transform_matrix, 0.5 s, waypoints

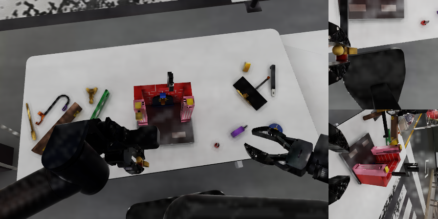R 254 -234 236, 62 63 -47, 72 -70 0, 43. L 257 114 191, -22 -28 -94, -96 21 16, 26. Camera 141 58 925, 35 -7 -93, -19 -98 0
right matrix: 0.324 0.718 0.617 0.254 0.337 -0.696 0.633 -0.234 0.884 0.003 -0.468 0.236; gripper: 0.043
left matrix: -0.152 -0.965 -0.216 0.257 -0.938 0.210 -0.277 0.114 0.312 0.161 -0.936 0.191; gripper: 0.026

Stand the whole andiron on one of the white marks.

right matrix: 0.325 0.717 0.617 0.254 0.337 -0.697 0.633 -0.234 0.884 0.002 -0.467 0.237
left matrix: -0.112 -0.993 -0.031 0.356 -0.962 0.116 -0.248 -0.042 0.250 0.002 -0.968 0.121; gripper: 0.000
